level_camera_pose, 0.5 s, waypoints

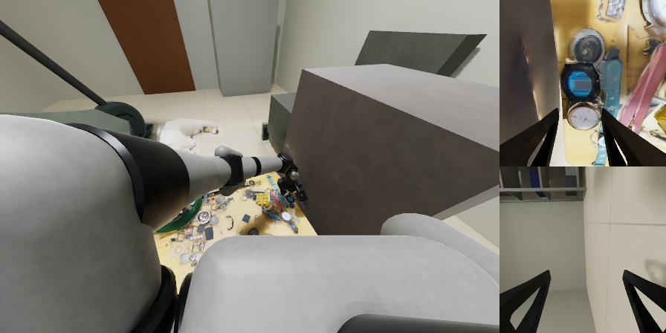R 512 751 -312, 1 11 -99, 1 99 11, 89. L 195 608 412, 1 100 0, -94 1 -34, 51. Base. Camera 629, 0 71 70, 100 -1 0
R628688172501511401501599511089 L549652353501600500406501466051 B500500500

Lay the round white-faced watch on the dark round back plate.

L544636350502600500406502467051
